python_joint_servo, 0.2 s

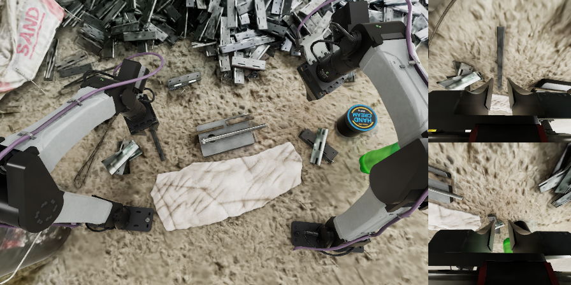R joints 9 112 102 -66 -9 -30, 396 -243 130, 21 18 -96, 64 -77 0, 31. L joints -11 94 62 -50 -7 -40, 278 252 54, 16 9 -98, 48 -88 0, 34. Camera 57 -3 716, 28 6 -96, 8 -100 -4
right.servo_j([0.152, 1.963, 1.778, -1.144, -0.149, -0.526])
right.gripper.move(0.031)
left.servo_j([-0.194, 1.642, 1.075, -0.868, -0.120, -0.690])
left.gripper.move(0.034)

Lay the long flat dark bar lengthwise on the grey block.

left.servo_j([-0.196, 1.639, 1.063, -0.861, -0.117, -0.675])
